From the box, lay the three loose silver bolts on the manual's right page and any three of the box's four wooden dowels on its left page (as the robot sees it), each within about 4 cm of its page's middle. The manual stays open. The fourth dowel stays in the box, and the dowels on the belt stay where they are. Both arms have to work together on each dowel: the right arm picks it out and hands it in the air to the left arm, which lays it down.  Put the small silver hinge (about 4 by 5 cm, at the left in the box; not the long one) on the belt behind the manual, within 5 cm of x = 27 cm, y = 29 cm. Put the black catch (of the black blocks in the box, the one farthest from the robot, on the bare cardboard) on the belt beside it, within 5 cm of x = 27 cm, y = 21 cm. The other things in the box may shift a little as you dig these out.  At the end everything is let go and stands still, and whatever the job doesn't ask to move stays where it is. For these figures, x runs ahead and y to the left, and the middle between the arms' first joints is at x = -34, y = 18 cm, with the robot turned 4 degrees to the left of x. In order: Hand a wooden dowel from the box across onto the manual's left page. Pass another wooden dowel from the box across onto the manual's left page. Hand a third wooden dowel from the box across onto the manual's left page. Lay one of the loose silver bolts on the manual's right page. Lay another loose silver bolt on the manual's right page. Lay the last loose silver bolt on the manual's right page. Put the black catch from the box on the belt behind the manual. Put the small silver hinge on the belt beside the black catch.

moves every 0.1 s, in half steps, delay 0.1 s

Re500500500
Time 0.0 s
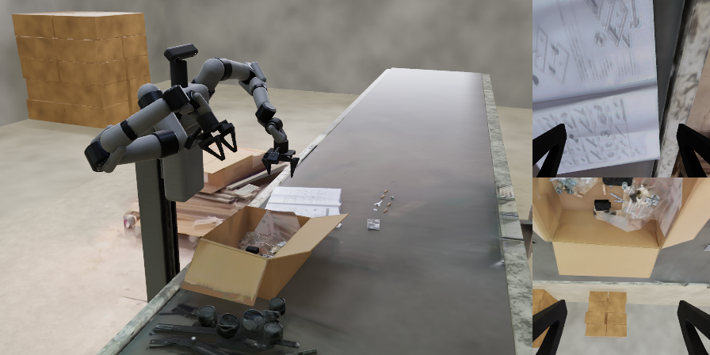C521 R471624630554582479534502594089e377621621 L513677732500600502405499532089e481588799

R505500496e504500499
R509500490504502499500e507500495
R513500484506502500500e510500492
R517500481508502499500e512500491
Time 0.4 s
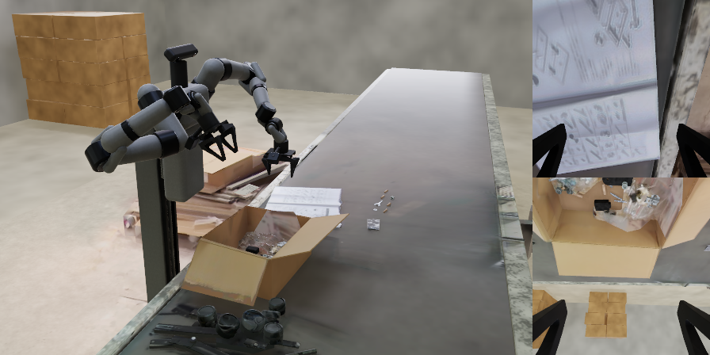C521 R472624629553582480534501594089e378621620 L513677732500600502405499532089e481588799

R521498475508504497500e516500490
R525498474510504498500e517500488
R528498471510504498500e520500486
R531498468510506498500e522498485
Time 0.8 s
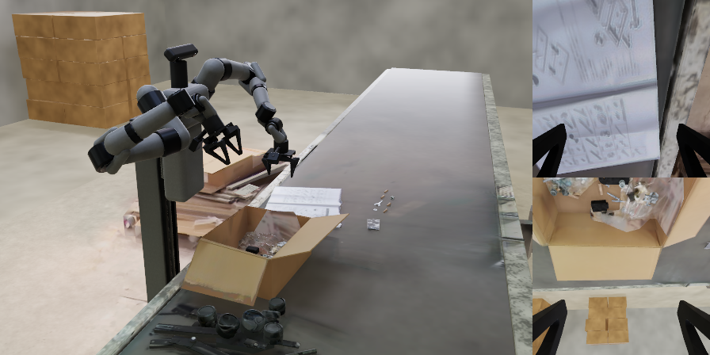C521 R476626625553584484536496593089e381621618 L513677732500600502405499532089e481588799

R531502469512504498500e524498485
R534502466513506500500e526496484
R534504466513506500500e528496483
R537506467513504500500e528494483
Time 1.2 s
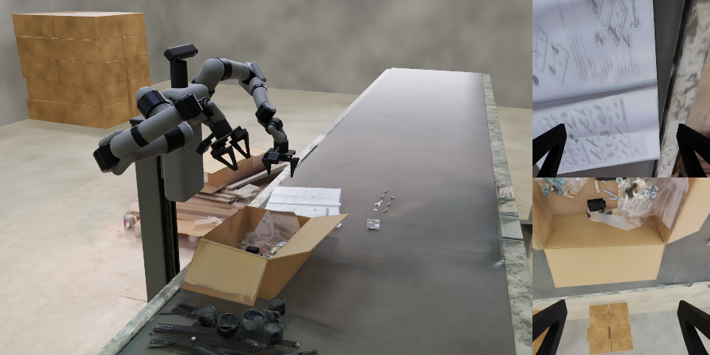C521 R482628619551586489538489592089e386620614 L513677732500600502405499532089e481588799

R538510469513504502500e530492483
R537512472511504502500e531490485
R538512476511504502500e531490485
R537516478512504504500e532488484
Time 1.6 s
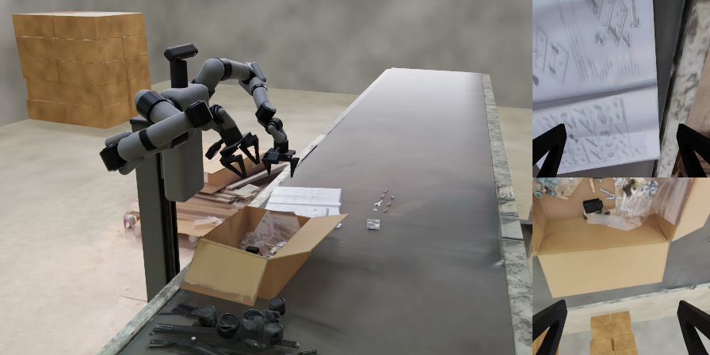C521 R489632614547588496540483590089e392618611 L513677732500600502405499532089e481588799

R536520483511504507500e533484486
R533522486509502507500e533482486
R532524488507502508500e532480488
R529526492507500508500e530480489
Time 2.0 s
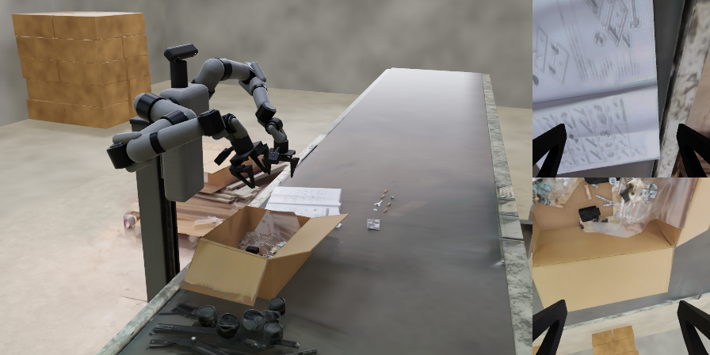C521 R495638612541591501542480588089e398615608 L513677732500600502405499532089e481588799

R525526497506500511500e531478491
R519528499504500511500e529476492
R515530501502500512500e526476495
R511532500502500512500e524476496
